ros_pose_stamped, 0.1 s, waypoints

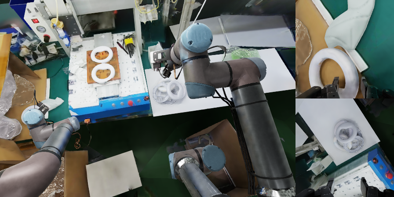R 426 -302 432, 40 -8 -91, -49 82 -28, 51. L 724 424 35, 45 29 -84, -73 -42 -53, 44. Camera 93 -1 1033, 36 -22 -91, -51 -86 0
right_pose: {position: {x: 0.4258, y: -0.3017, z: 0.4318}, orientation: {x: -0.282, y: 0.937, z: -0.096, w: 0.184}}
right_gripper: {position: 0.0514}
left_pose: {position: {x: 0.7238, y: 0.4242, z: 0.0350}, orientation: {x: -0.832, y: 0.479, z: -0.129, w: 0.247}}
left_gripper: {position: 0.0438}

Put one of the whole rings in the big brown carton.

right_pose: {position: {x: 0.4262, y: -0.3015, z: 0.4310}, orientation: {x: -0.283, y: 0.937, z: -0.098, w: 0.179}}
right_gripper: {position: 0.0522}
left_pose: {position: {x: 0.7213, y: 0.4235, z: 0.0387}, orientation: {x: -0.832, y: 0.483, z: -0.125, w: 0.242}}
left_gripper: {position: 0.0456}
